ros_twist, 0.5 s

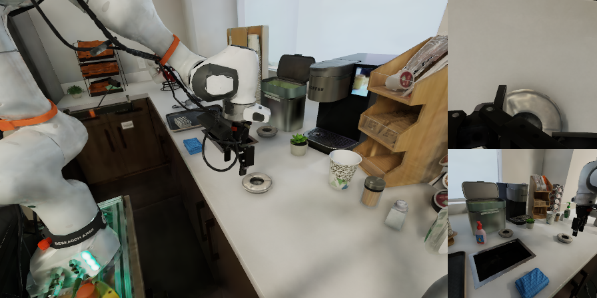R 447 -36 91, -13 1 -99, -6 100 2, 88. Camera 202 -547 484, 34 80 -49, 90 -43 -9

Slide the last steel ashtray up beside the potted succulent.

twist: {linear: {x: 0.004, y: -0.032, z: 0.002}, angular: {x: -0.06, y: 0.01, z: -0.14}}
gripper: {position: 0.088}
